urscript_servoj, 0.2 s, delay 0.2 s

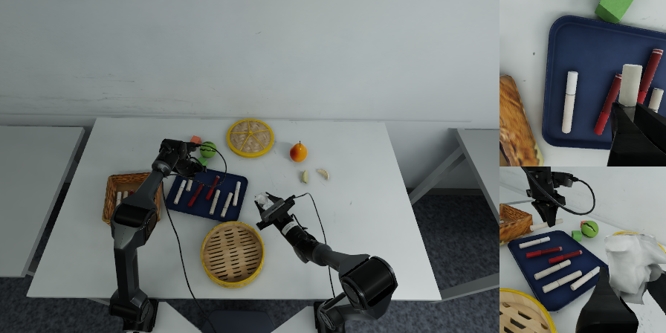R joints 30 87 -24 -4 -46 -6, 327 -85 171, 79 56 -23, 60 -79 13, 43. L joints -12 123 -107 -3 69 -8, 458 183 103, 14 -8 -99, -8 -99 7, 14. Camera -103 -31 1045, 54 -1 -84, 1 -100 2
servoj([0.5307, 1.5203, -0.4246, -0.0758, -0.8013, -0.0966]) # right
rq_move(145) # right
servoj([-0.2137, 2.1427, -1.8634, -0.0521, 1.2037, -0.1363]) # left
rq_move(218) # left

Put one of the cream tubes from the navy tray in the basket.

servoj([0.7065, 1.5786, -0.4199, 0.0521, -0.8596, -0.1524]) # right
rq_move(158) # right
servoj([-0.2329, 1.9678, -1.7386, -0.1280, 1.2220, -0.1266]) # left
rq_move(255) # left
